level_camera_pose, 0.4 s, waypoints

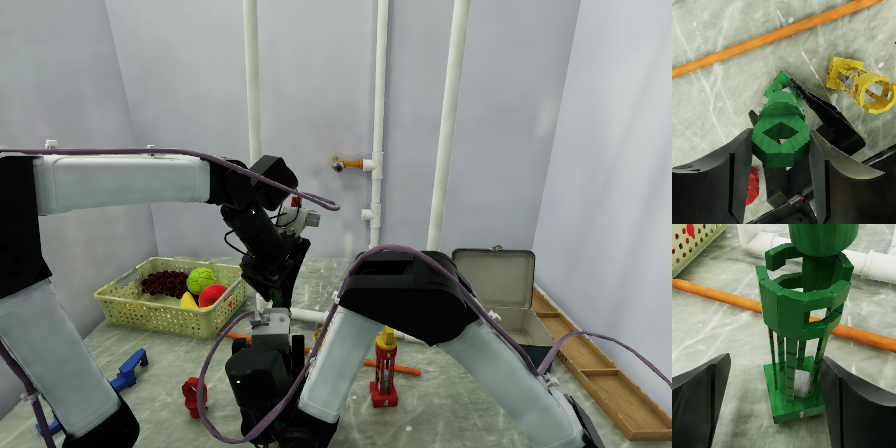R -116 477 561, -8 5 100, 100 1 8, 64. L -102 347 569, 31 87 39, 82 -3 -57, 38. Camera 520, 0 35 94, 100 0 0
R471619390492505600600501508064 L474587392531587539582497443038

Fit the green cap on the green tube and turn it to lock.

R471619390491505599600500509064 L472587389530587538582497443000
